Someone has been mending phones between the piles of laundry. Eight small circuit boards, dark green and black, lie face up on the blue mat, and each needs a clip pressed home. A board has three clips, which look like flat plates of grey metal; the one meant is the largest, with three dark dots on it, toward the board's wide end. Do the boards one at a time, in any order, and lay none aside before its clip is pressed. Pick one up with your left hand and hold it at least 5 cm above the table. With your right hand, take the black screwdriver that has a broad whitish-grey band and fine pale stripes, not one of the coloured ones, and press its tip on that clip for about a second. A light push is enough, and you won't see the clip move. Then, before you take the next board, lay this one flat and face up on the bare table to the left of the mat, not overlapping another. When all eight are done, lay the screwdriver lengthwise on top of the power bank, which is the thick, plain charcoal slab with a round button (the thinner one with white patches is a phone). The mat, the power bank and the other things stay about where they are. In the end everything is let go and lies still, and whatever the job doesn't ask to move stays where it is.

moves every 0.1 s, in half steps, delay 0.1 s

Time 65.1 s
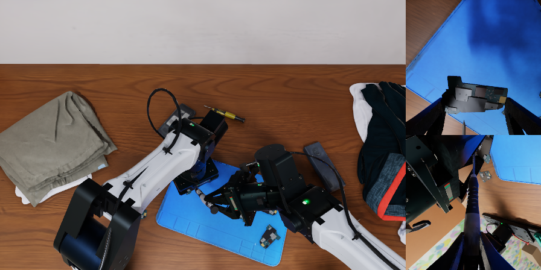C562 R504666297418556510539568438015 L496692317498600499589502546058

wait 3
R495510505
R491522513
R494526509
R500526500
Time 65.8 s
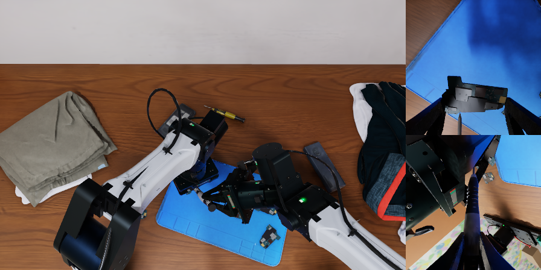C562 R502667299417555511538569439015 L496692317498600499589502546058

R503524494
R506530491
R509540485495500495490
R512544482493500495490
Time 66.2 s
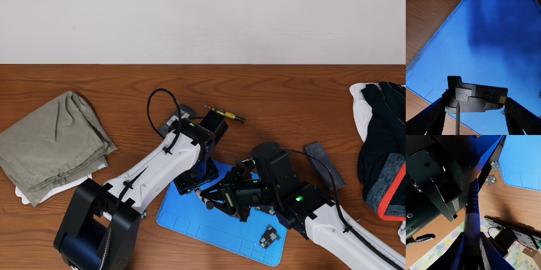C562 R502668300417554511538571440015 L496692317498600499589502546058

R512538482493500495490
R509532483493500497490
R509526487494500497490
R509526487494500497490
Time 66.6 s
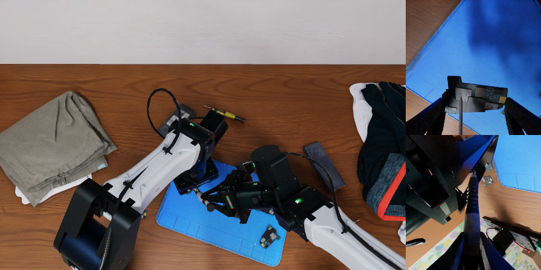C562 R502670300417555511538570440015 L496692317498600499589502546058

R509526485494500497490
R509526485495500495490
R506518489494500497490
R506514491
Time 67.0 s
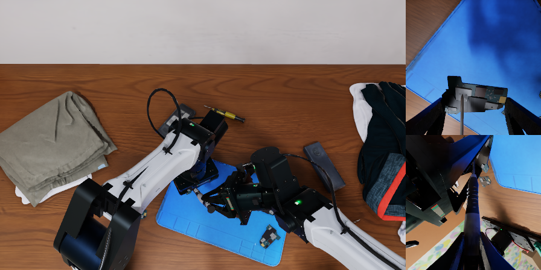C562 R502671299417555511538570440015 L496692317498600499589502546058

R506514491
R506514491
R503512493
R503512494
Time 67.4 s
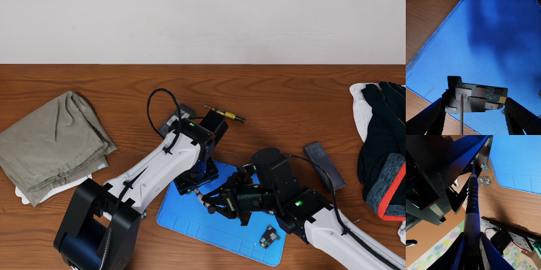C562 R502671299417555511538570440015 L496692317499600499589502546058

R506486491
R506460489
R522454470
R534454460 L497500504
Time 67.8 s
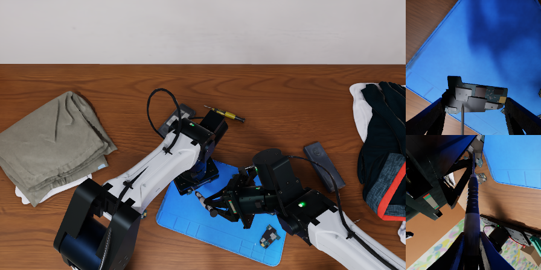C562 R504670296418557509540567437015 L496692316499600498589501546058

R544454451507502505490 L497500504
R532456471513502507490
R535454507517512509490 L475500483500506502490
R546460535515520507490 L452502464500512500490
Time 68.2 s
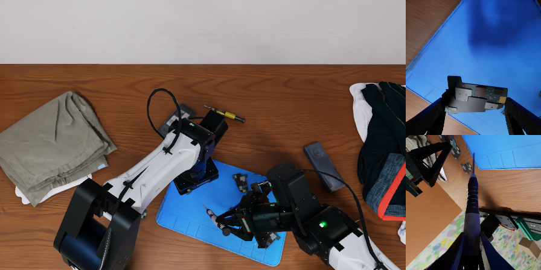C562 R511669286420559507541563434015 L496692317498600499589502546058

R559462544513526507490 L429506446498518502490
R542462537515520507490 L440510454495516503490
R541462542517520507490 L440518454495520503490
R547466552515522505490 L435526447493522503490
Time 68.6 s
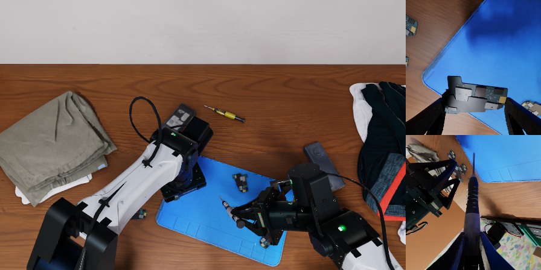C562 R519668291422559518531563429015 L488690312500600502591500541058

R557468562513528505490 L423526436493524503490
R538466546515518505490 L444520453493520503490
R540464544516518503490 L446524451493522503490
R552464549516522503490 L439532446493524503490
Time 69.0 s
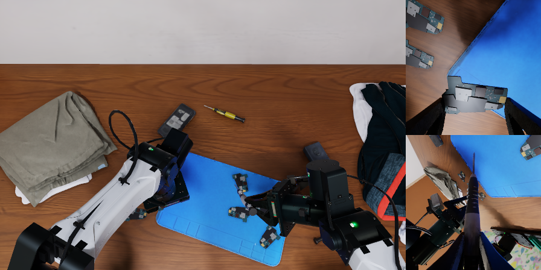C562 R527668298425560529521563425015 L478691305500600502594500534058

R564464557516528503490 L425534435493526503490
R545462543516518503490 L448526451493522503490
R548458538516518501490 L450530452493524503490
R559454542516522501490 L443540446491528502490
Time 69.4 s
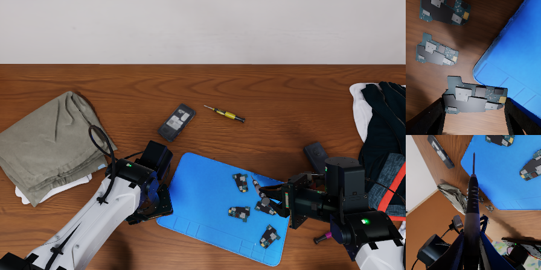C562 R536668303430560540510563423015 L469694299500600503597500526058

R572446548518528501490 L431546436491530502490
R576438549520530500490 L440554442494536501490
R577430545523530498490 L449560447492540500490
R575426545523528498490 L457560449489542502490
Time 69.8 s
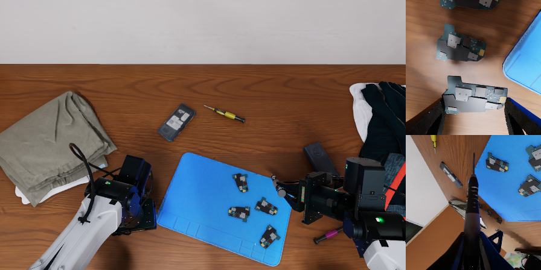C562 R549668308440561551494560421015 L459700292500600504599500513058

R554430537523518496490 L472546456489534502490
R547434531523514496490 L486536467492524500490
R546436527521514496490 L494532477492514500490
R546436525521514496490 L494530477492508500490
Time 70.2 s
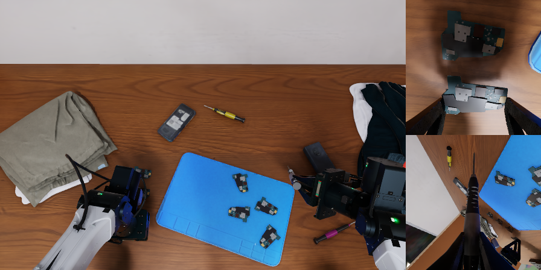C562 R556666311445561557486561422015 L456704290500600503600500502058

R540434524522510494490 L495530475490506500490
R534436523522508494490 L495530473488504500490
R530436524523506494490 L495530473488504500490
R528440522522506494490 L495530473488502500490
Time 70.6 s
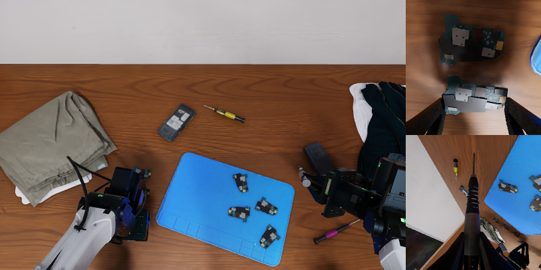C562 R561665312450561561480561423015 L456706290500600505600500499058

R526440521522506494490 L495530473488502500490
R526438521522506494490 L497528473488502500490
R526438521522504494490 L497528471488502500490
R521440520522504494490 L497526471488502500490
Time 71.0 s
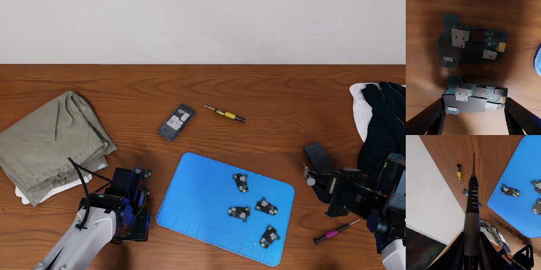C562 R564665312452561563477561424015 L456707290500600505600500499058

R515442519522500494490 L497524471488502500490
R511444518520500494490 L497522473488502500490
R511444518520500494490 L497522473488502500490
R511444518520500494490 L497522473488502500490
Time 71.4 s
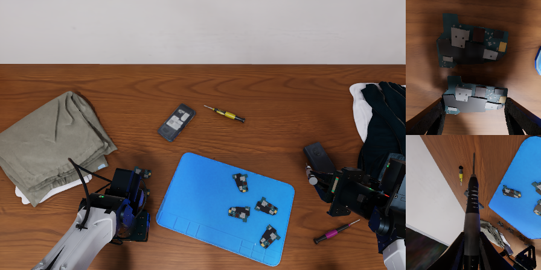C562 R564664312453561564476561424015 L456707290500600504600500499058

R513444519522500494490 L498516477490502500490
R510454514517500495490 L500508488
R504468509513498496490 L501504494
R501482506509498498490 L501502496
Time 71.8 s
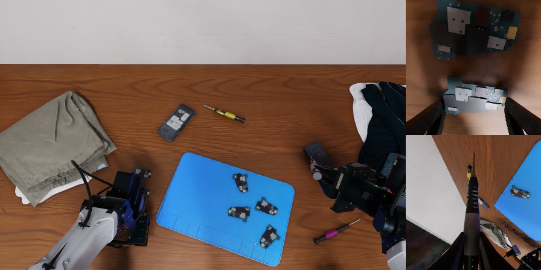C562 R566659314454558568477566428015 L455710287499600500600501499058

R502490502
hold
hold
hold
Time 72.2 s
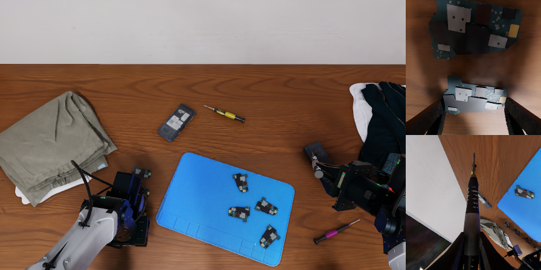C562 R566658315454556569478568430015 L455710287499600499600501498058

hold
L500500498500500500519
L500500498500500500519
L502470500500500500512
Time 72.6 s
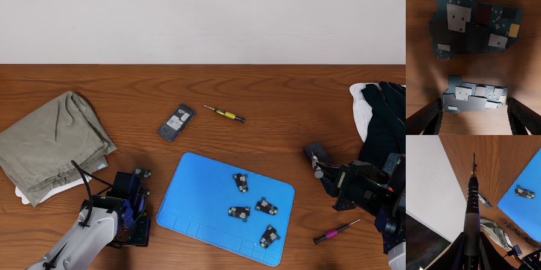C562 R566657315454556569478568430015 L455710286499600499600501498075

L504440503
L536418533507516497500
L570410568517532495500
L594414573513546496500
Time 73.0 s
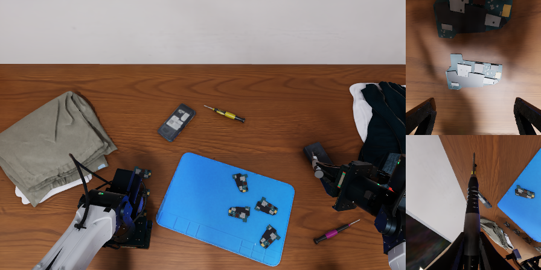C562 R566657315454556569478568430015 L457703285498600495600502494075

L598422562507548497500
L599424560507550497500
L599422560507550495500
L597442557507548495500
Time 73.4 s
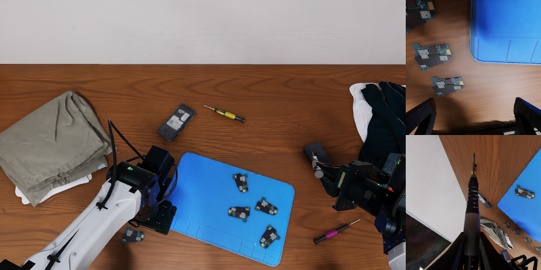C562 R566657315454556569478568430015 L472691294497600497595502469075

L596462553507546495500
L584478540505540497500
L582486540505538497500
L585492543505540497500
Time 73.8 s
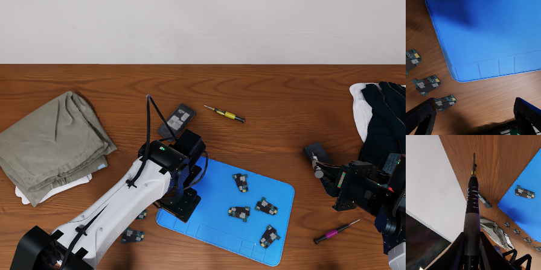C562 R566657315454556569478568430015 L486687302498600498586501448075

L584494540505538497500
L584500540503540496500
L588502541505540497500
L584504538505540497500
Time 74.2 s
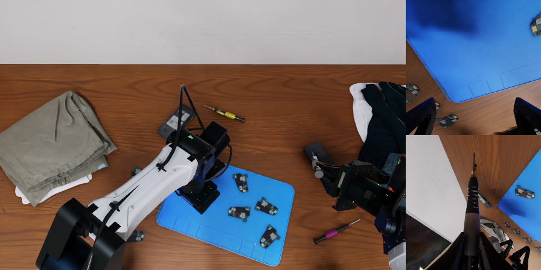C562 R566657315454556569478568430015 L499689309498600498573501432075

L585510537503540496500
L586512539503542496500
L585512537503540496500
L585516533503542496500
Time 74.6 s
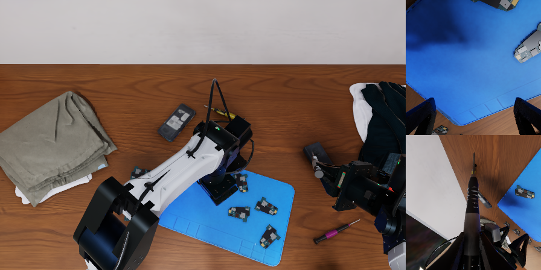C562 R566657315454556569478568430015 L509692314498600498561500421075

L585518535503542496500
L581520532503542496500
L580526530503542496500
L574526526503540496500
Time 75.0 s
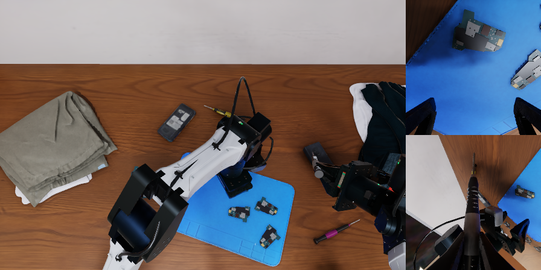C562 R566657315454556569478568430015 L521697320498600498545499411075

L569524523503536496500
L558518517503530496500
L543518508503522496500
L532518502503514496500
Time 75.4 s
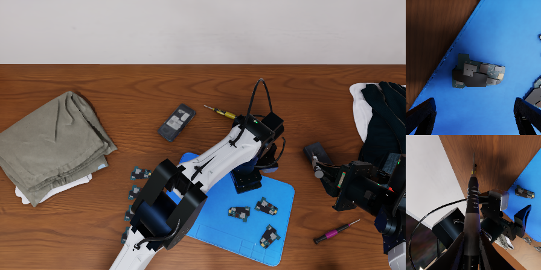C562 R566657315454556569478568430015 L529703324498600498530499404075

L525520499503510496500
L523520498503506496500
L518522493
L512528488
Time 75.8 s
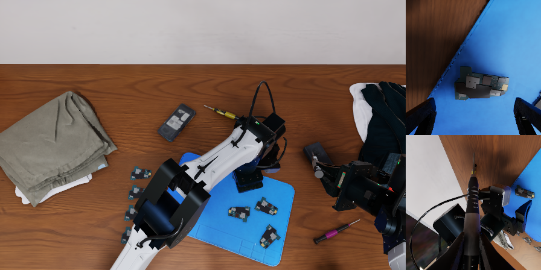C562 R566657315454556569478568430015 L530705325499600500528500404075

L512530488
L512530488
L512524488
L513518486
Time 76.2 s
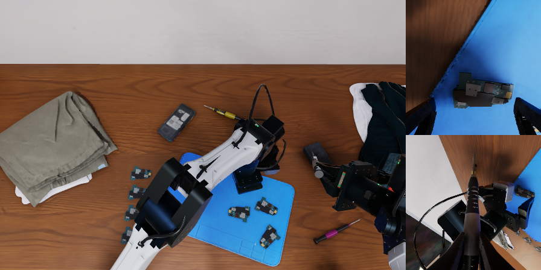C562 R566657315454556569478568430015 L530708325499600500528500404075

L513512486
L512510488
L512510488
L512510488
L510510490
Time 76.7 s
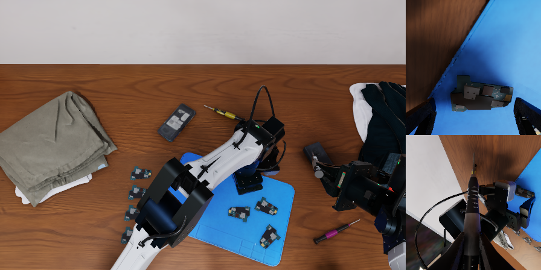C562 R566657315454556569478568430015 L531708325499600500527500404075

L505508493
L502504498
hold
hold
L502502500500500500472
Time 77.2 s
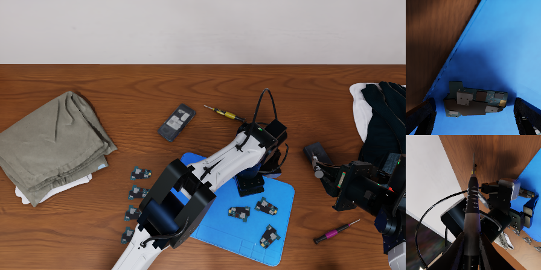C562 R566657315454556569478568430015 L532709324499600499526500403075

L500502500500500500472
L500502498498500500487
L501502496498500500491
L500502498498500500491
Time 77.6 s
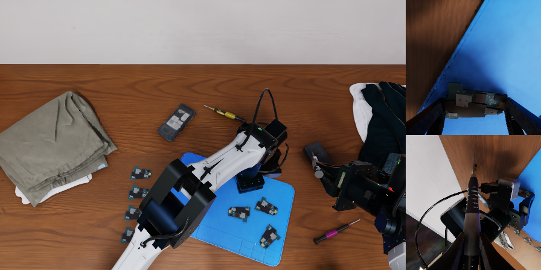C562 R566657315454556569478568430015 L532709324499600500526500403058

L500502498498500500491
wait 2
L500500498
hold
L496478497
L493456497
L480444496500484498490
L475432505507466497490
L466424508511452496490
L455416510513442496490
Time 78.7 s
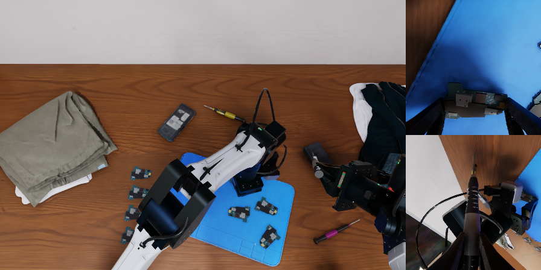C562 R566657315454556569478568430015 L529708320496600494531496405058

L448414515513436494490
L442420513513434496490
L439430511513434496490
L439436509513434498490
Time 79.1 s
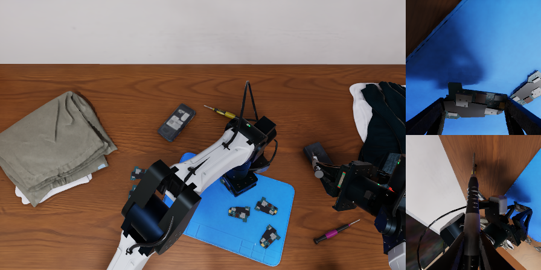C562 R566657315454556569478568430015 L522702319497600494556497417058

R470506496500488500490 L443442510513440498490
R440512493500476500490 L449444513515444497490
R423518489500468500490 L455448514515450497490
R414524482498466500490 L455450514515450497490
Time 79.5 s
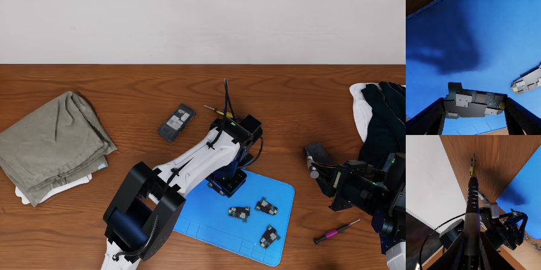C562 R562657314450555567483569430015 L514699317496600493576498435058

R412534473496464501490 L453452513515450497490
R420540470494468501490 L455454514515454497490
R421540465494468501490 L455456514517454497490
R418540460494466501490 L453458513517452497490
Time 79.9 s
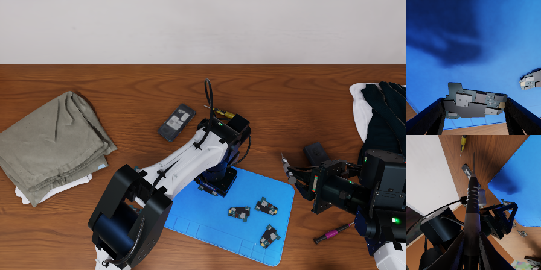C562 R548658312439555557496570429015 L508697316497600493587499452058

R428538462492470498490 L453458513515454499490
R429534456492468498490 L451460513515452499490
R428532452494468499490 L449462513515450499490
R439532456494472499490 L453464511515456499490
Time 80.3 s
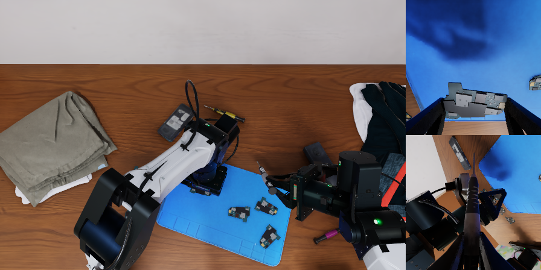C562 R536660306430554545509570430015 L501697315497600493595501470058

R440530450492470498490 L468462516516438501490
R437526445492468498490 L481464517516418501490
R446526451494472499490 L484466517514424501490
R447526445494472497490 L486466518514412501490
